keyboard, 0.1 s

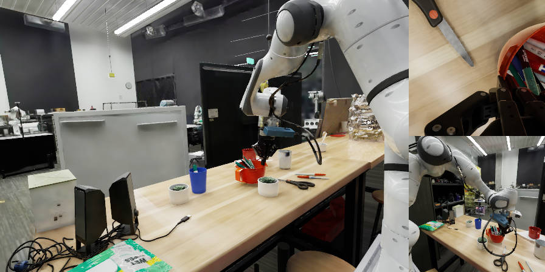R 266 265 948, -13 99 -3, -97 -13 -21, 5. Camera 351, -1 13 99, 100 5 0

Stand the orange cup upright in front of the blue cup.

> a7 r3 s3 x5
